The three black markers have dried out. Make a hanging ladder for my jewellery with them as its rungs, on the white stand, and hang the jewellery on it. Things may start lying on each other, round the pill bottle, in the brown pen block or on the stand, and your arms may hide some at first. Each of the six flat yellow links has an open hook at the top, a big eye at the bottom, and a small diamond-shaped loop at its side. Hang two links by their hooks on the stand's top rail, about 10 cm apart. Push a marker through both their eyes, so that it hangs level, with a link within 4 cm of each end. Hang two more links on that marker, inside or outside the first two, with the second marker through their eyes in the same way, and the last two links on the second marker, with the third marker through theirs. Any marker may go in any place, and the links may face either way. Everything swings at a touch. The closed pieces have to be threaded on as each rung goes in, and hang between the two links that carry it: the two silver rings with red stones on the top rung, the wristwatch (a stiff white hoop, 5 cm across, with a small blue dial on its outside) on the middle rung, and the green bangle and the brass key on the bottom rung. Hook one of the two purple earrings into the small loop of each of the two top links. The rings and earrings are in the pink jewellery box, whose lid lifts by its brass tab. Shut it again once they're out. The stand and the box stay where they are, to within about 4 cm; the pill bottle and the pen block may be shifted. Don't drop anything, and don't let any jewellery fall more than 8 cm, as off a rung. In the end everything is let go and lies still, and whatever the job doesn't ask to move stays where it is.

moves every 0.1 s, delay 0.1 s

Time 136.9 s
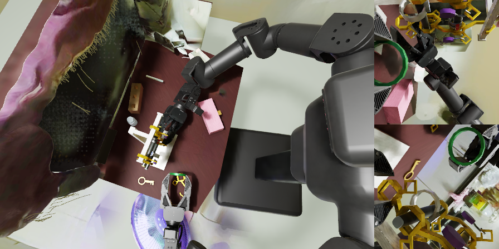C575 R468698282449520416432432526034e567650366 L490693252510499600600501490064e547650164

R502505500
R501506500
R501507499
R501506499
R501505499
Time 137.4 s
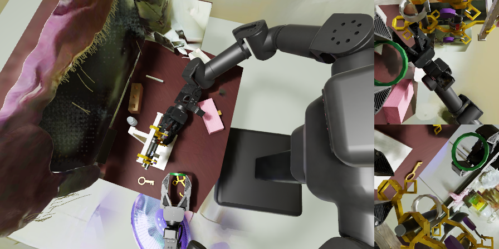C575 R469700282449519416433430525034e567651365 L490693252510499600600501490064e547650164

R501504500
R501503500
hold
hold
hold
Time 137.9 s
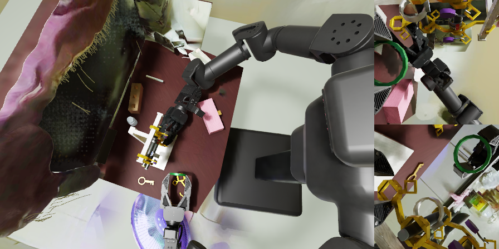C575 R469701282448519416433430525034e566651364 L490693252510499600600501490064e547650164

R501500500500500500514
R501500500500500500509
R501500500500500500508
hold
hold
hold
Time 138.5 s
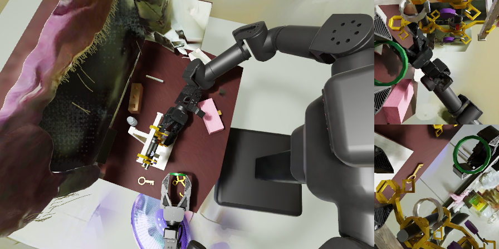C575 R469701282448519416433430526042e567651365 L490693252510499600600501490064e547650164

hold
R500500502
R501500504
R505500511
R509500519
R513499526
R514498528
